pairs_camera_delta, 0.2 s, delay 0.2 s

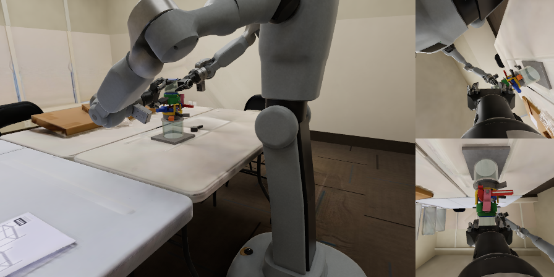R -167 -219 1216, -54 49 -68, 83 16 -54, 61. L -144 -185 1022, 49 -34 81, -35 77 54, 73. Camera 371, 0 -96 -29

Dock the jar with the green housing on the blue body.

R: position x=+1 y=+9 z=+2 rotation rx=+0.1 ry=-0.2 rz=-0.2 grip=-40 | L: position x=+0 y=+0 z=+0 grip=+1
